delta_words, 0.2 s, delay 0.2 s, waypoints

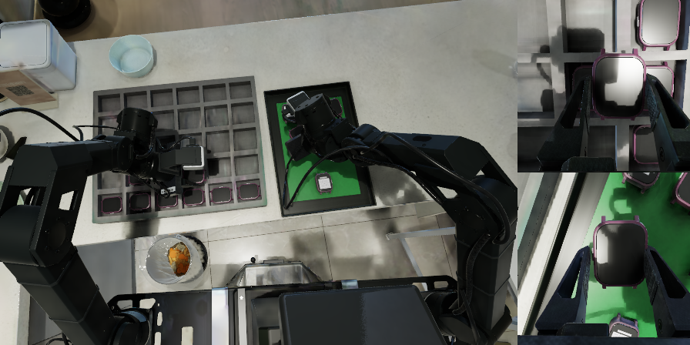R 103 714 275, -23 87 43, 87 -2 50, 41. L -156 718 180, 50 86 5, 9 1 -100, 41. Camera 799, 0 97 25, 100 0 0

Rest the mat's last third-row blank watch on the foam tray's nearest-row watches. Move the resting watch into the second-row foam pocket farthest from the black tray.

R left 91 up 16 near 55 tipnear 1 ccw 36 tipleft 1 close 7 L left 123 up 9 near 2 ccw 1 close 11
